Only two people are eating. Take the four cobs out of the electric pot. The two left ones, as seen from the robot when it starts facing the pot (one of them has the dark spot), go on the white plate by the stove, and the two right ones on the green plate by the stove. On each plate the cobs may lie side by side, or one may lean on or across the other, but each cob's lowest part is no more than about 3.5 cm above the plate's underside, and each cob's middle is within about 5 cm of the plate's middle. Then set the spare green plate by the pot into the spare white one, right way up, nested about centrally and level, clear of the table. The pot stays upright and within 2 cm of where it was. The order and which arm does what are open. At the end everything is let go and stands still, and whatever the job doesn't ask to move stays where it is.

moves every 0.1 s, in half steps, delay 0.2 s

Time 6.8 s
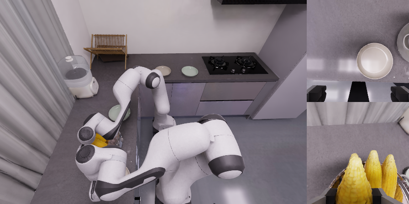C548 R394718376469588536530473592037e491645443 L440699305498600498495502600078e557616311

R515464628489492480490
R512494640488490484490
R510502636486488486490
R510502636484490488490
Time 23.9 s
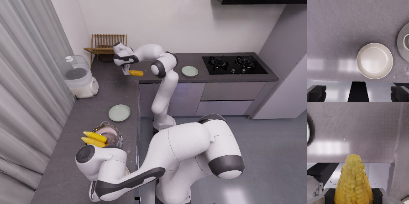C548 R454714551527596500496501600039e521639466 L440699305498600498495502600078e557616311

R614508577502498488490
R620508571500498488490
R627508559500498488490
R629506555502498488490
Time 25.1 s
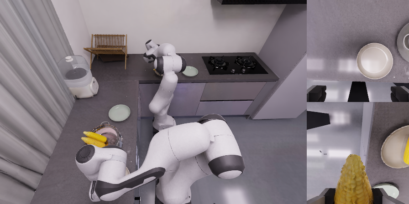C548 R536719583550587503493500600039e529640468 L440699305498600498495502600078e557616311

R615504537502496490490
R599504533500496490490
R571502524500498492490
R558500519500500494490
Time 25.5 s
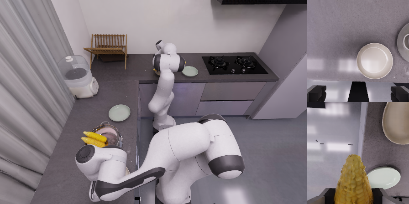C548 R557721589554584505491500600039e527640472 L440699305498600498495502600078e557616311

R528498513
R508498506
R498498504
hold
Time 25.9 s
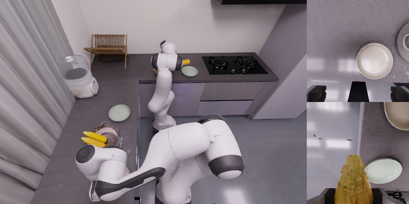C548 R565721591556583505491500600039e524641475 L440699305498600498495502600078e557616311

hold
hold
hold
hold
hold
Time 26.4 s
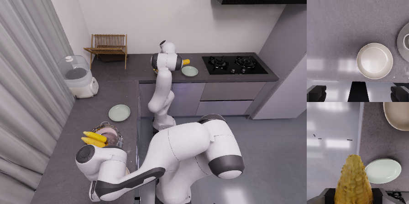C548 R565721591557582505491500600039e523641477 L440699305498600498495502600078e557616311

hold
R516512518500494502490
R529524537498488506490
R550540561498484510490
R556546571498482512490
R566550582498478514490
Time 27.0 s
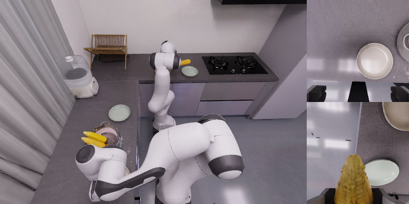C548 R572726600552585508482501598039e518645488 L440699305498600498495502600078e557616311

R568552584496478514490
R570550588496478516490
R566550588496478516490
R558556578498480516490
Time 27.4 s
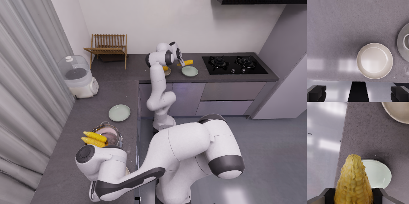C548 R584737614543589512468502595039e515654505 L440699305498600498495502600078e557616311

R552562567498482512490
R535570549500486508490
R523574535500492506490
R512568516
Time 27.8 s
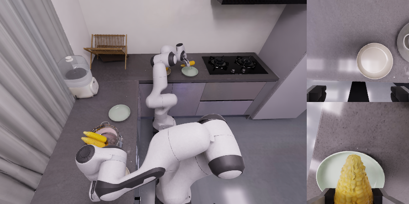C548 R595751628533593515456501590039e523667520 L440699305498600498495502600078e557616311

R506560510
R500544504
R500534502
R502512500
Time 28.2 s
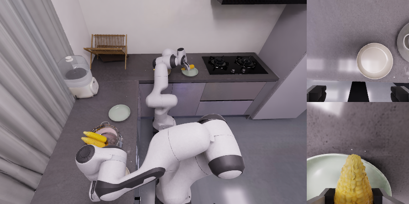C548 R596765630532594515454501589039e526675526 L440699305498600498495502600078e557616311

hold
R502494500
R500496500
hold
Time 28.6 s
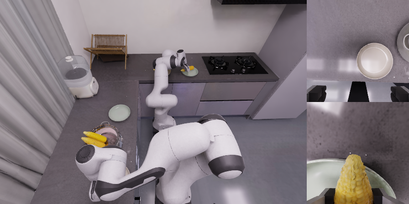C548 R597767630532594515454501589039e526676527 L440699305498600498495502600078e557616311

hold
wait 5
R500500500500500500516
R500500500500500500516
R500500500500500500515
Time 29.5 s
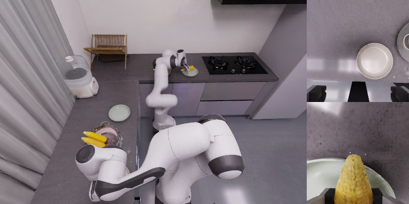C548 R597766630532594516454500589039e526676526 L440699305498600498495502600078e557616311

hold
hold
hold
hold
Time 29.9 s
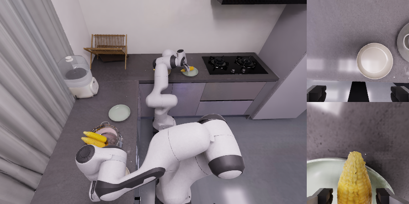C548 R597766630532594516454500589052e526676526 L440699305498600498495502600078e557616311

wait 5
R494478498
R486458494
R472424483
R463410475
R439404464500502500500
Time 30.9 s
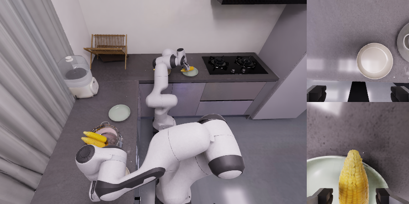C548 R594758629532593516454500589052e524671522 L440699305498600498495502600078e557616311

R419406456500504500500
R389430441498508502500
R378450433498512502500
R370470429500514500500
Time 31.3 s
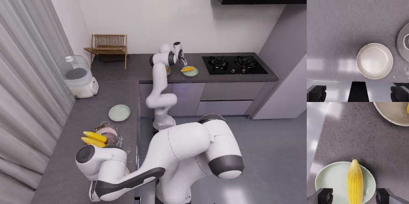C548 R578739622531594515457500590052e518657509 L440699305498600498495502600078e557616311

R368474429500512500500
R366474426498512502500
R370472429500514502500
R370474429500514500500
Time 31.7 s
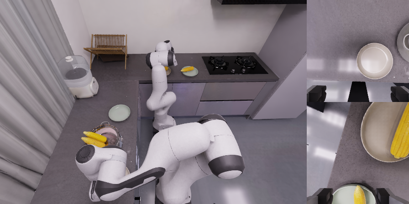C548 R550733608532594511466500594053e515646492 L440699305498600498495502600078e557616311

R368476429500512500500
R366476428500512502500
R368474431500512502500
R370476429498512502500
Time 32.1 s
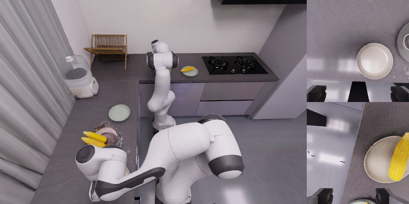C548 R521727594532594509475499597053e518641477 L440699305498600498495502600078e557616311

R370476431498512502500
R370478427498512504500
R372478423498512504500
R374480417498510504500
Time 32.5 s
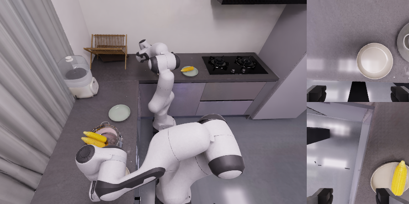C548 R494721580532595506484499599053e520639470 L440699305498600498495502600078e557616311

R374480415498510506500
R378482411498510508500
R382482407498508506500
R387484401498506506500
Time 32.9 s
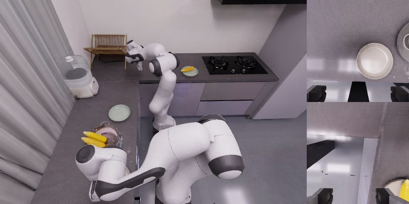C548 R467717563529596503492499600053e519639466 L440699305498600498495502600078e557616311

R389486397498504508500
R395488393498504510500
R399488387498504510500
R405492381496500510500
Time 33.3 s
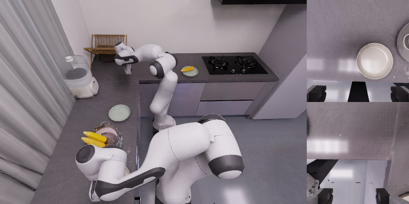C548 R443713542524597502495499600053e519639463 L440699305498600498495502600078e557616311

R409494380496500512500
R417498376494498514500
R421500370494496516500
R432504364490496516500
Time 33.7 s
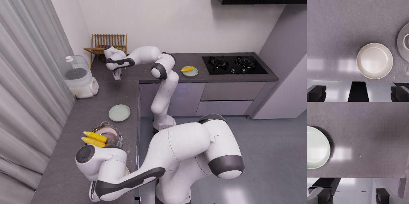C548 R423711517516599500495501600053e518638460 L440699305498600498495502600078e557616311

R435506364488494516500
R444510362484492518500
R448512361483492520500
R456514357481490522500
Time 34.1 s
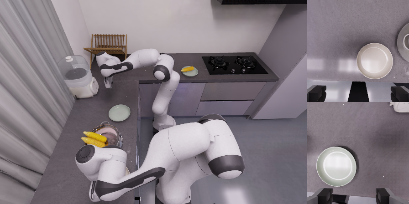C548 R408712488505600492490508599053e519638458 L440699305498600498495502600078e557616311

R460516357479488521500
R466518357477486521500
R468520359477486521500
R472522355475486523500
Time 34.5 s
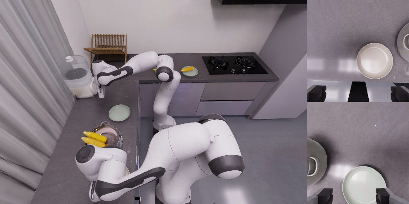C548 R399715458491597478479519596053e520638457 L440699305498600498495502600078e557616311

R476524355473484523500
R480524359473484523500
R482522363473484523500
R483520380475486521500
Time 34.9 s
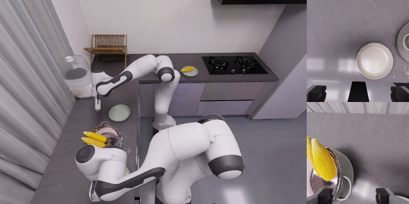C548 R394719427480589460464531588053e517639455 L440699305498600498495502600078e557616311

R487520398480490517500
R490514428486492514500
R492508440488494510500
R495504472492496504500
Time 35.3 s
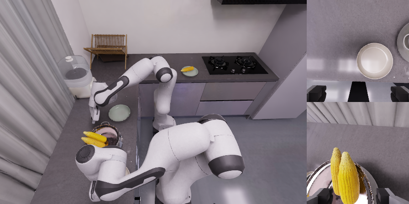C548 R391722405473580446452537579053e512639454 L440699305498600498495502600078e557616311

R498502494
R500502506
hold
hold
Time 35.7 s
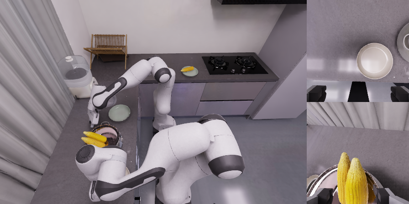C548 R390723402473578443450539577053e509639453 L440699305498600498495502600078e557616311

hold
R496518488502500504500
R491538476504498504500
R483556466504498504500
R477556465
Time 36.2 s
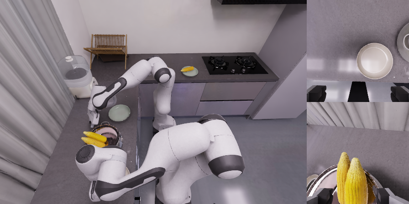C548 R390726399472578444448537577053e507640452 L440699305498600498495502600078e557616311

R479540471500500504500
R485534474
R489526480
R488524484
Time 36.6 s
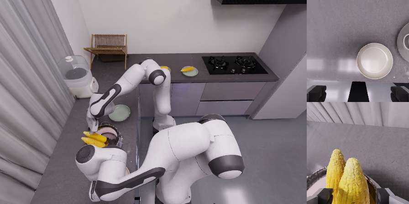C548 R386736393471578444447536577053e497642449 L440699305498600498495502600078e557616311

R492512492
R496504494
hold
hold
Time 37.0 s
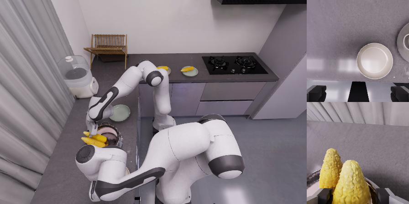C548 R385739391471578444447535577053e495643448 L440699305498600498495502600078e557616311

hold
R500500500500500500460
R500500500500500500460
R498502504500500500460
R500500502500500500460
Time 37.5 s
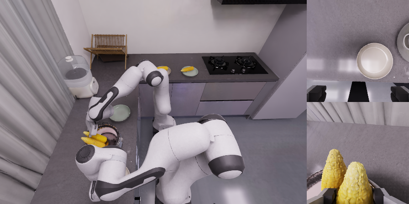C548 R385739391471578444447536577041e495642448 L440699305498600498495502600078e557616311

R500500502500500500460
hold
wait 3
R504474500500500494490
R508450498500500490490
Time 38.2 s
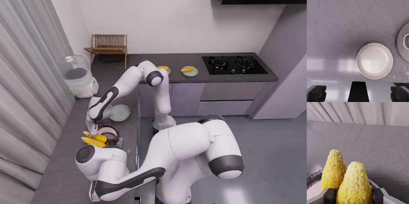C548 R385738391471578444448536577041e496642449 L440699305498600498495502600078e557616311

R514412498502498484490
R520396499505500480490
R523392527509504476490
R525394553511506476490
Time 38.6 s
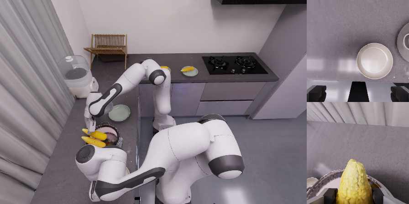C548 R387724391479581445451540577041e502640451 L440699305498600498495502600078e557616311

R525430597517510480490
R523460621520514487490
R521494635522516491490
R521500635520516493490
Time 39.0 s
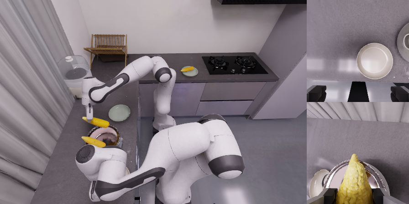C548 R392708413487589457464536586041e514639455 L440699305498600498495502600078e557616311

R521500635520516493490
R523500635520516493490
R527500633520514493490
R529502633520512493490
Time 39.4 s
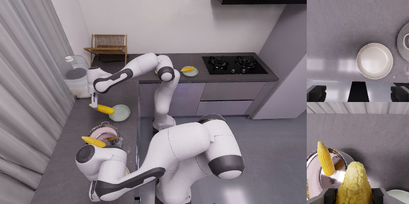C548 R396709443487595472476525594041e520639457 L440699305498600498495502600078e557616311

R533502631518512492490
R537502629518512492490
R543502629516510490490
R547502627514508490490
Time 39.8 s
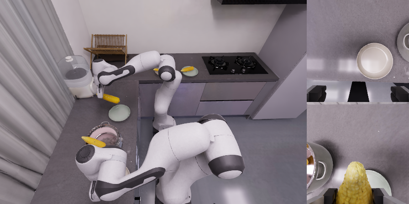C548 R402710468490598484485515598041e524639458 L440699305498600498495502600078e557616311

R549500627512508490490
R553500625512508490490
R559502622510506490490
R561502620510504490490
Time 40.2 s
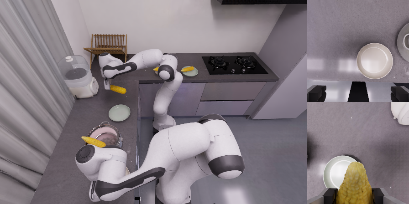C548 R414711499498600494493506600041e526639460 L440699305498600498495502600078e557616311

R567502618508504488490
R571502616506504488490
R575504614504502488490
R577504612504500488490
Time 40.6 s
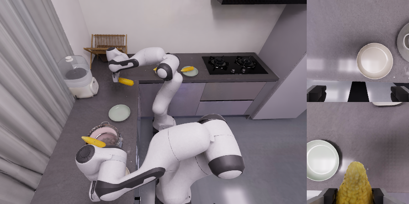C548 R427712521504600498496502600041e526639461 L440699305498600498495502600078e557616311

R583504604502500488490
R587504600502500486490
R598504593502500486490
R602504587502498486490
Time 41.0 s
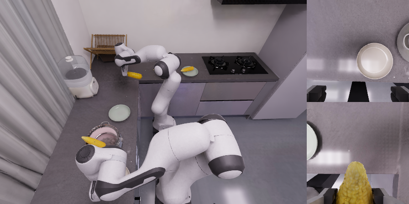C548 R445714544513599500496501600041e525639463 L440699305498600498495502600078e557616311

R612504573500498488490
R618506567500498486490
R625504553502498486490
R625504545502498486490
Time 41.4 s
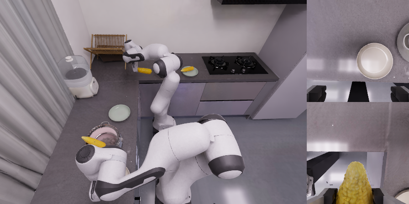C548 R469715560522597500496501600041e527639464 L440699305498600498495502600078e557616311

R631504531502498488490
R633506527502498488490
R636506520502498488490
R634506517502498488490
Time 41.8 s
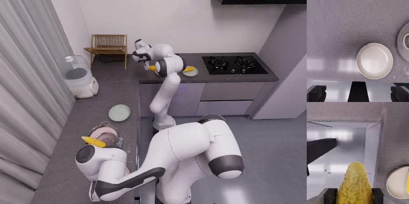C548 R497717568531595501495501600041e532640463 L440699305498600498495502600078e557616311

R634504517504496486490
R634504517504496486490
R634506517502498488490
R634506519502498488490
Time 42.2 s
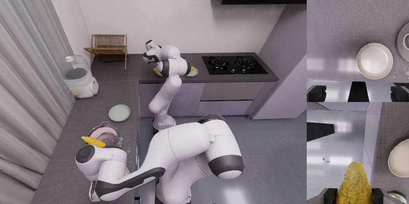C548 R527719572540592502493501600041e537641459 L440699305498600498495502600078e557616311

R631504521502496488490
R629504521502496486490
R613504521502498488490
R598502519502498490490
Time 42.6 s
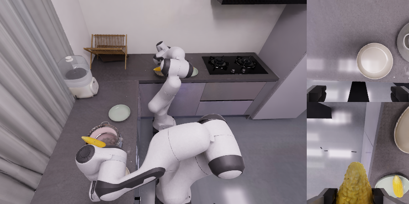C548 R555720575547588503492501600041e539641458 L440699305498600498495502600078e557616311

R570500516502498492490
R558498514502498492490
R526498509
R506498506
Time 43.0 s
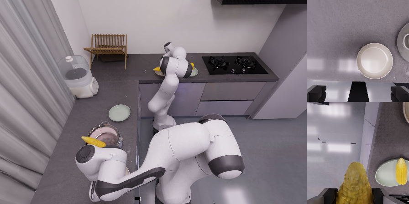C548 R573721577552585504491501600041e538641461 L440699305498600498495502600078e557616311

R494496504
R498498504
R498498502
R498498502
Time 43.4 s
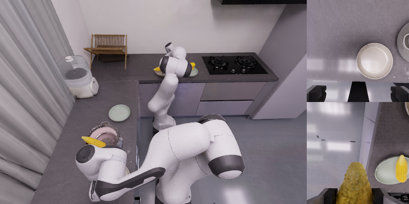C548 R573721577552585505491500600041e538641461 L440699305498600498495502600078e557616311

R498498502
R500498502
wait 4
R516512518498494504490
R529524537498488506490
R548540561498482510490
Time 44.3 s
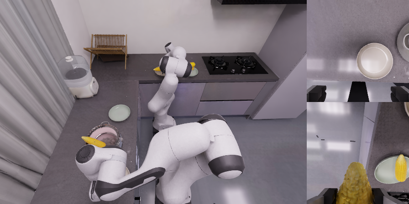C548 R574721578552585505489501599041e535641465 L440699305498600498495502600078e557616311

R552546571498478510490
R554544573498478510490
R537532551498486506490
R541538555498482510490
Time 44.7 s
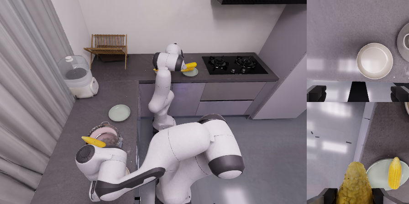C548 R585731593546588511473502596041e522644484 L440699305498600498495502600078e557616311

R558540568498474514490
R580556584498472514490
R560570580498478510490
R542564571500480512490
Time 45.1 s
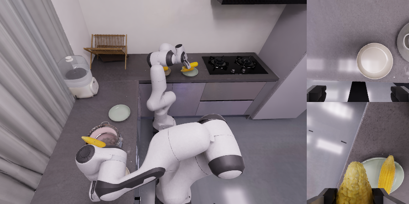C548 R596740604538591515458503591041e517652502 L440699305498600498495502600078e557616311

R535566545500486508490
R531572529502490506490
R510570516502494502490
R502562510
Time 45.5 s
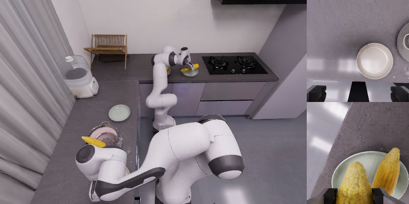C548 R603757615531593518448501585041e524664517 L440699305498600498495502600078e557616311

R506542502
R506532502
R504514500
hold
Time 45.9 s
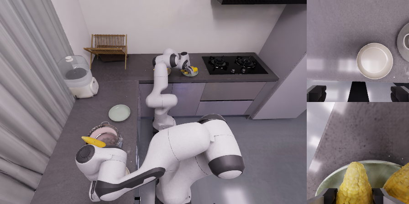C548 R603766615531594518447501585041e526669521 L440699305498600498495502600078e557616311

R502494500
R502496498
R502496498
R502496498
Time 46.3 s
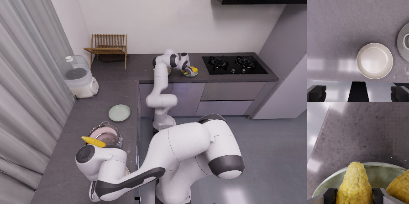C548 R603767616531593518447501585041e526669522 L440699305498600498495502600078e557616311

hold
hold
hold
hold
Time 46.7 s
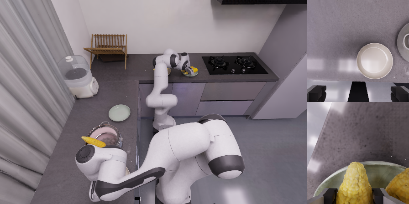C548 R603766615530593518447500585041e526669521 L440699305498600498495502600078e557616311

hold
R500500500500500500514
R500500500500500500514
R500500500500500500514
hold
R500504500
hold
